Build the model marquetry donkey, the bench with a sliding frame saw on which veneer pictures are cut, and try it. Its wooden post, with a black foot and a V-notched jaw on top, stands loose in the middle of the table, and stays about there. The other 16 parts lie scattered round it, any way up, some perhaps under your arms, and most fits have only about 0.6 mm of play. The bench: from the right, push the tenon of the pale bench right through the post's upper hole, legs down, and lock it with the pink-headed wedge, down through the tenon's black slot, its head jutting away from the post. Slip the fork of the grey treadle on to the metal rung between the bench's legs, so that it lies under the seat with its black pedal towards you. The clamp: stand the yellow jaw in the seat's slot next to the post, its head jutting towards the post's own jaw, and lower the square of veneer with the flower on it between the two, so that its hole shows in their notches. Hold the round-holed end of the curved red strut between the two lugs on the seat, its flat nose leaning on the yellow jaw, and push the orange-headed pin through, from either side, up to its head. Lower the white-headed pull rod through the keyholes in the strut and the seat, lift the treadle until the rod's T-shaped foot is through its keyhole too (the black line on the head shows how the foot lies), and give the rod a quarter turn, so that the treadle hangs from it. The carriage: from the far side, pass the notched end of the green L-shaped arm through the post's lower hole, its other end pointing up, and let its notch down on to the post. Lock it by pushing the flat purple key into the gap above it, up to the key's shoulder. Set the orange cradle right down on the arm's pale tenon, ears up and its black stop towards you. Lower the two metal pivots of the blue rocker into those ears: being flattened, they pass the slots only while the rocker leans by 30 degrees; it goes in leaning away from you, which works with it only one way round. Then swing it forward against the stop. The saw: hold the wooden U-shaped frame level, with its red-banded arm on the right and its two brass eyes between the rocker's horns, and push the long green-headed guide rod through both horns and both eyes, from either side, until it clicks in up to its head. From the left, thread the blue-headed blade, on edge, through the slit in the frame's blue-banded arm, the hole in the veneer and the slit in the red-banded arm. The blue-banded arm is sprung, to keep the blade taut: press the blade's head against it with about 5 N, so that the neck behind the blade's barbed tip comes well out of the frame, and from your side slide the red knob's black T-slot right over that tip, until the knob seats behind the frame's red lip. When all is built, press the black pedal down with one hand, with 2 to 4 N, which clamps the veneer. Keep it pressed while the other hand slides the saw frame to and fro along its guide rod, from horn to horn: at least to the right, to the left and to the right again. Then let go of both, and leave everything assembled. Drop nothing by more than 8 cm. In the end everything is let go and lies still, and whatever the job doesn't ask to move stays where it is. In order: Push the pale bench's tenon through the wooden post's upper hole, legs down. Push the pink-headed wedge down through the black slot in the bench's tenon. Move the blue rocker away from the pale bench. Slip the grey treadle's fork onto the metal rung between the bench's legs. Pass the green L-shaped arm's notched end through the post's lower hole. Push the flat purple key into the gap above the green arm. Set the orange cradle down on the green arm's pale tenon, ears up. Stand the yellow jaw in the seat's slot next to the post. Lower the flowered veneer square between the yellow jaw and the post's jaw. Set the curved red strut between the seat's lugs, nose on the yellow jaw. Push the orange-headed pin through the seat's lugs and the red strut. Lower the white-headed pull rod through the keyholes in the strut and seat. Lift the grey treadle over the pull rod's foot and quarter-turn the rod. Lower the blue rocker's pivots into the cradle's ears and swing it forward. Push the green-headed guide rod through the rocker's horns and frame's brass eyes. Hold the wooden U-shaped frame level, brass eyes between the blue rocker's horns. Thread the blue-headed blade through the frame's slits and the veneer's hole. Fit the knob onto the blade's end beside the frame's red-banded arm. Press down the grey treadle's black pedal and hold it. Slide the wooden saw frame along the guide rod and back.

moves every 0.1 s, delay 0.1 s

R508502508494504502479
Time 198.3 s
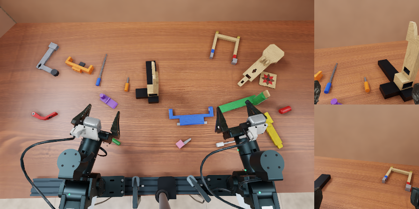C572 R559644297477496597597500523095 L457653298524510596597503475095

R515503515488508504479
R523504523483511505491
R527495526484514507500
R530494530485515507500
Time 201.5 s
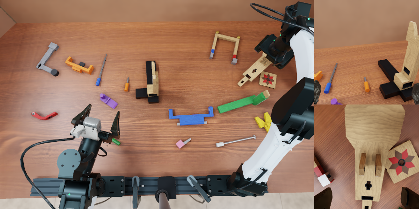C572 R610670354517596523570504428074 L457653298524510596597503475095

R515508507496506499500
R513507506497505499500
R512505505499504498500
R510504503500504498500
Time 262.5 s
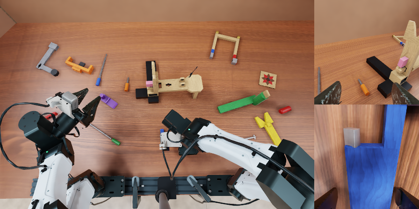C572 R527696274502600501494499600063 L444654313552520583585492448053

R492467510503502508500 L465517521490486504500
R492460514504504512500 L464519521489486504500
R494462514504504513500 L466518519489487504500
R495467515504505516500 L465519519489486504500
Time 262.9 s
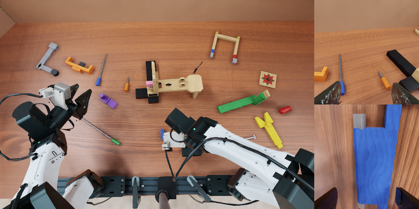C572 R528688275498600503497497600063 L434659320540531586592488462053

R498472515504506518500 L464520521488485504500
R500476512504505518500 L466519519489486503500
R503480509503504518500 L465521518488486503500
R504483507503504518500 L464522519487485502500
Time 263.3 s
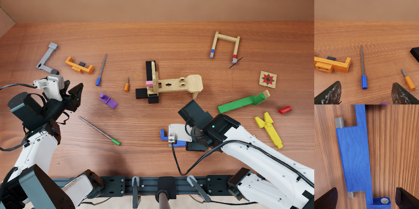C572 R529682279483598509506492599063 L424664326527541587596488476053

R503484507503503517500 L466521517488486502500
R502483507504503517500 L465522517488486502500
R502483508504504518500 L464524518487485501500
R501484507504504517500 L467523516487486500500
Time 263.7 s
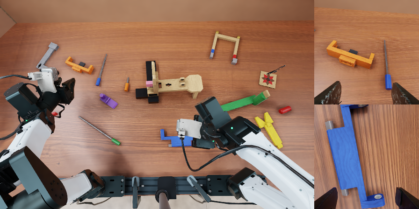C572 R533678283469594515515489598063 L412669332513552585599489491053

R501484507504504518500 L467523516487485500500
R501483508504504519500 L465523517487484501500
R501484507504503518500 L468523516488485501500
R500482507505503518500 L468525516487485500500
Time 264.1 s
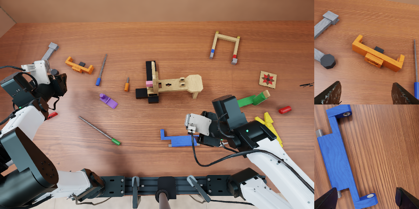C572 R535675286457587522525488596063 L401674338500561579599491507053

R501481508506503519500 L468526517486485500500
R500481507506503518500 L471523516487486500500
R502479508506503520500 L471524515487485501500
R504477510507504522500 L470526515487484502500
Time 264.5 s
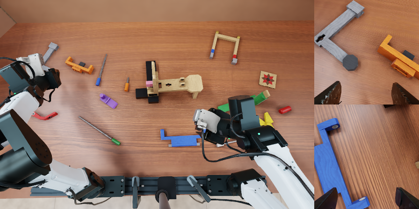C572 R538672289446578531535488593063 L391680343489571570597494522053

R506474513509505524500 L479522510490488501500
R506472513511505524500 L489517503493492500500
R506471513511505524500 L498512499496496499500
R507470514512506524500 L501510500497498499500
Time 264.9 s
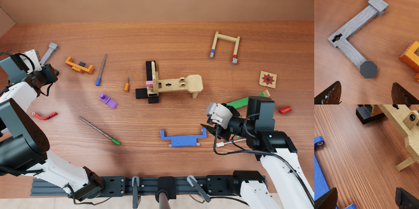C572 R543666295436562545548486587063 L385682346481575564595498531053

R509471514511507524500 L503511499497499499500
R511471513509507524500 L503511500497499498500
R512472512508507525500 L503509500
R512473511507506525500 L502507499
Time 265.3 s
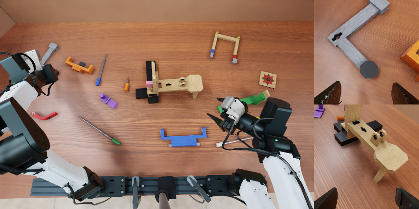C572 R550658303432539562560481578063 L385685346481576562595497532053

R505482503502503520500 L500502500
R504485499499501520500
R506484499501501519500
R508483500501502519500
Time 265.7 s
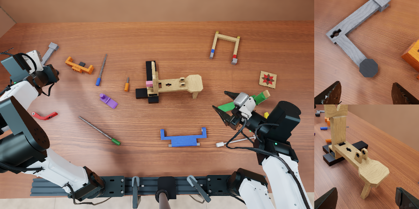C572 R553652306431521569567483572063 L385685346481576562595497532053

R503490497497500516500
R502492494495499514500
R503491493497499512500
R503489493499499511500
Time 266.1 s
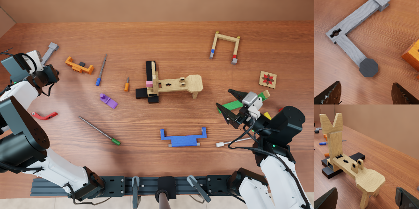C572 R555650306430512570570490571063 L385685346481576562595497532053

R503490492499498511500
R503491492498498511500
R503492493497498511500
R502495494497499509500
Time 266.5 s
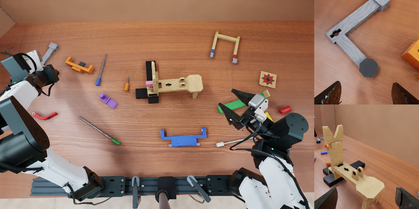C572 R556646304429503570570493571063 L385685346481576562595497532053

R502498496496499507500
R502499497496499505500
R502498498498499503500
R502497498
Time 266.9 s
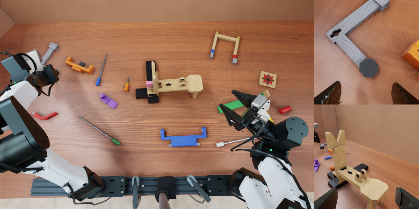C572 R556646303428502570570499572063 L385685346481576562595497532053

R502498498
R501498499
hold
hold
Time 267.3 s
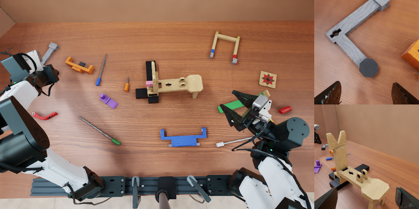C572 R556646303428501569569500572063 L385685346481576562595497532053

hold
hold
L500505504
L499510508501501501500
L499514511
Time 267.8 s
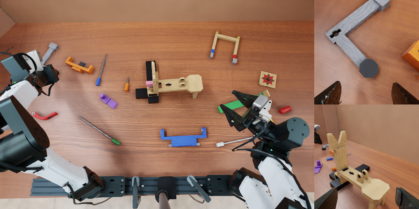C572 R556646303428501569569500572063 L385687347482577562595497532053

L498514512
L497512512
L496509511
L497508509
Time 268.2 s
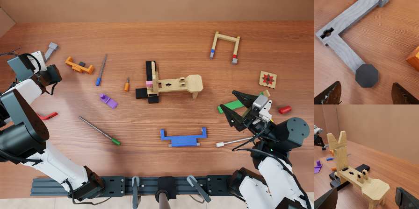C572 R556646303428501569569500572063 L385692350482577561595497531053

L498506507
L498505507
L498502506
L498503506
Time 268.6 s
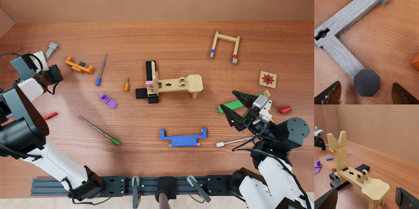C572 R556646303428501569569500572063 L384695351482577561595497531053

L498503506
L498504506
L499503504
L499500503
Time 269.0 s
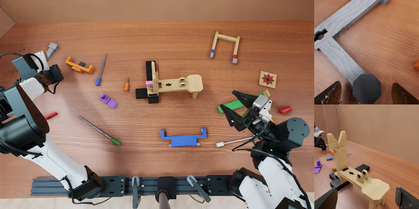C572 R556646303428501569569500572063 L384697352482577561595497531053

L499498503
L499498503
L499498503
L499498502
hold
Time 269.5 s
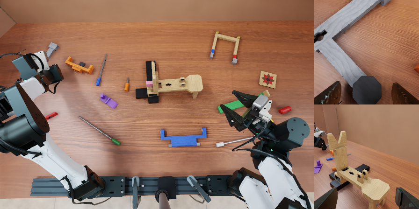C572 R556646303428501569569500572063 L384696353482576562595498531053

hold
L500500500500500500462
L500500500500500500462
L500500500500500500482
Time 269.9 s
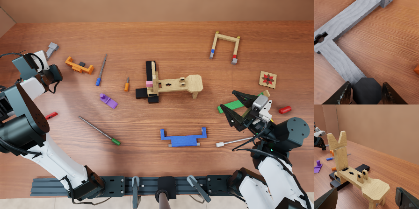C572 R556646303428501569569500572063 L384696353481576562595498531030

L500500500500500500490
L500500500500500500490
L500500500500500500490
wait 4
R504504509498498497500 L500488500
R508509518497495495500 L500476499
R512514527498491491500 L507465495503503500490
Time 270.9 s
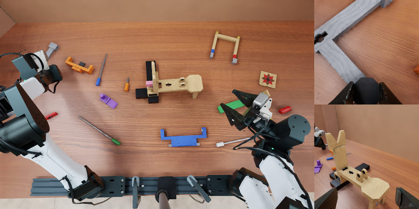C572 R558647306427505568569505573063 L384696353482577561595497531027

R512517529501488489500 L515456490507506500490
R511514528506487487500 L518451488509508500490
R511511528510485486500 L527457483511512499490
R511512529510484486500 L533466478511515498490
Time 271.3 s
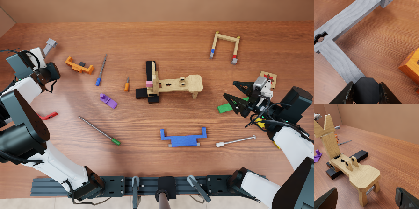C572 R563655317421518559561515578063 L387685351484573567596495528027

R511513530513483486500 L536475475511516498490
R511512530515482486500 L538474475512517498490
R510513530515481486500 L539472474513518498490
R509513528515483487500 L536473474513517499490
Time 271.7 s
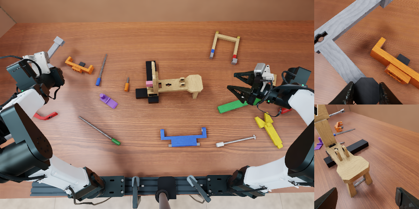C572 R568660328414526545549515586063 L399680344496566575599490514027

R507515525514484488500 L536472474513517499490
R503515520510486490500 L538474473513518499490
R502515517508488491500 L537475474513517499490
R500514512505490494500 L538475473514518499490
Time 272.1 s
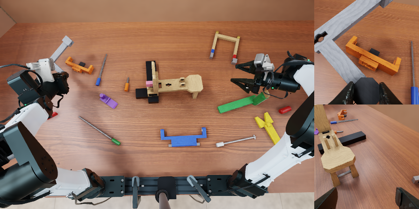C572 R572664336412531535538504592063 L409673338508556582599488498027

R499512508503491496500 L539476471514518499490
R498512506501492497500 L538478471513517499490
R496510503501494498500 L539478471513518499490
R494507501501496499500 L540478470513518499490
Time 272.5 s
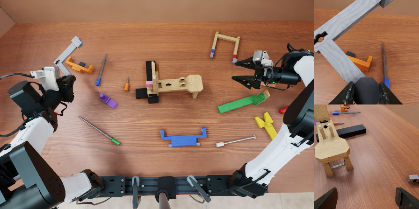C572 R573666339411535530532500595063 L419667331521545587598488483027

R493504498 L538479470513517499490
R493503498 L539480470514517499490
R494503498 L540481469514518499490
R494503499 L538484469512517498490
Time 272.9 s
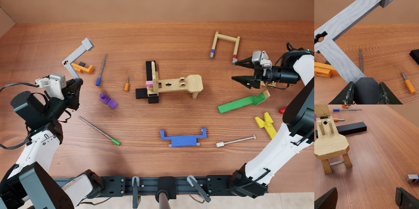C572 R573667339411536529531499595063 L430661325533533588594490468027

R495503499 L539483468512517498490
R497502499 L541482467513518498490
L540484468512517498490
L539487468510517497490
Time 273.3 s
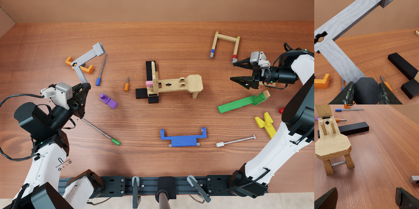C572 R572667338411535528530500595063 L440654317545521587589497454027

L538490469508517496490
L536492470507516496490
L529495475504513497490
L525498477503511497490
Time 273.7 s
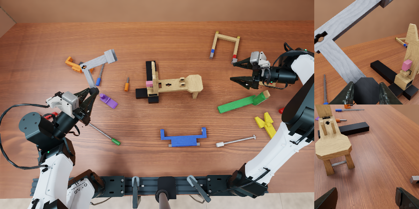C572 R572667338411535528530500595063 L449650311556512582582501443027

L521499479503510498490
L519502480502509498490
L517502482501508498490
L516502484501507498490
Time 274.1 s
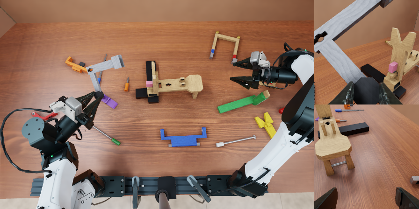C572 R572667338411535528530500595063 L453648307561509579579503438027

L514502485501507499490
L514503485501507499490
L514503485501507499490
L513504485501506499490
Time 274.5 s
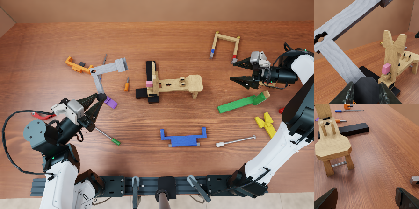C572 R572667339410535528530500595063 L455647306565507576576504435027

L510504487500505499490
L508505489500504499490
L507505490499503499490
L507506491499503499490
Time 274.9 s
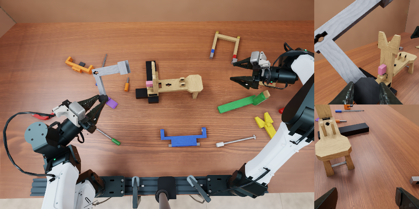C572 R572667339410535528530500595063 L456647304566506575575505434027

L506506491499503499490
L506506492499503499490
L505504493
L503501496
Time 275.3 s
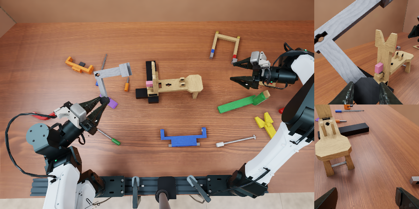C572 R572667339410535528530500595063 L458648303567506574574503433027

L502500498
hold
hold
hold
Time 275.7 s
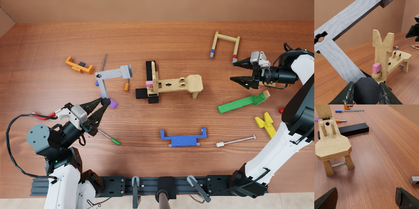C572 R572667339410535528530500595063 L458648302568506573573503432027

L506496509496500497490
L512491518492500495490
L517486528488498493490
L517480537487495493490
L516479540488493493490
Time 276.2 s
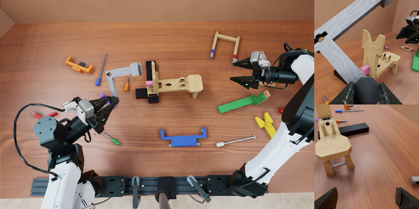C572 R572667339410535528530500595063 L466647304574509567568492427027

L518481538487492494490
L521483536486491494490
L524482535486491495490
L512485528491491497490
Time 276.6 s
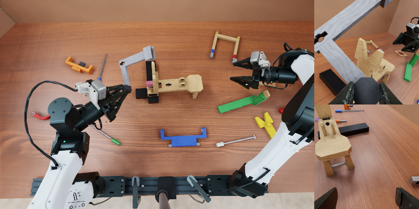C572 R572667339410535528530500595063 L478643313575516564566474429027

L514485525492491497490
L522486523491492498490
L531484523490493497490
L532482521491492498490
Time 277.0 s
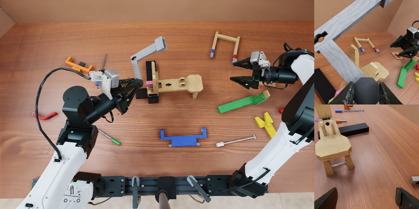C572 R572667339410535528530500595063 L488641316575522563566465433027

L532483519490491498490
L530483517491491499490
L530484514492490499490
L532484511493490500490
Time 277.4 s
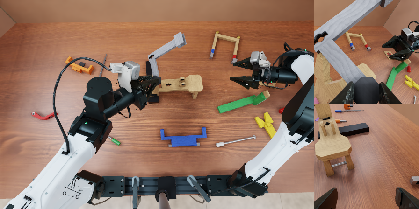C572 R572667339410535528530500595063 L500639317575528560566457438027

L533485509493490500490
L524499504492491503490
L514513499491492506490
L508522496491493508490
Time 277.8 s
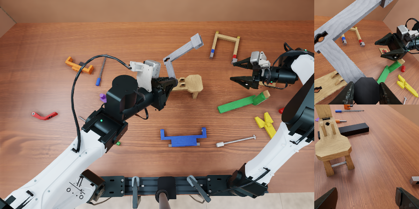C572 R572667339410535528530500595063 L513641313572538558569452445027

L506524493493495509490
L505527489493496510490
L503532486492497511490
L500537483491498512490
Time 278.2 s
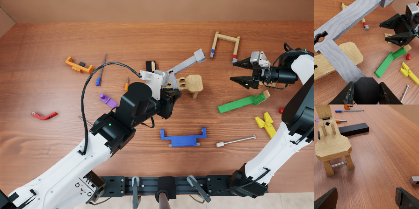C572 R572667339410535528530500595063 L516649307569549553572453449027

L497541481490498514490
L496539481491498513490
L495538480492498514490
L493538479493498514490
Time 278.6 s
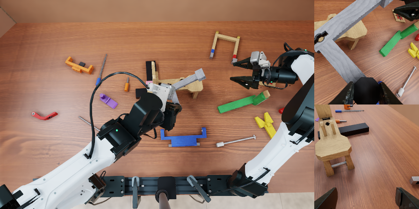C572 R572667339410535528530500595063 L516660297564563545576457452027

L492538479493499515490
L489538479493499515490
L488538478494499516490
L489528486496498512490
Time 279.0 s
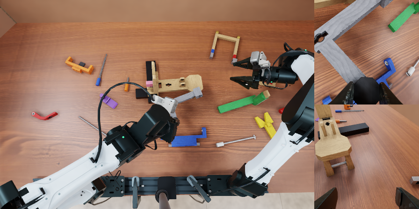C572 R572667339410535528530500595063 L515671287556575537580463453027

L489530487496497512490
L488533486496497513490
L487540481495497515490
L494535501499489513490
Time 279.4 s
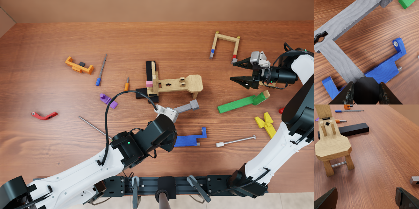C572 R572667339410535528530500595063 L513680280548582531583469453027

L501528521504482510490
L506521533510477509490
L509513536515476509490
L512507538520478509490
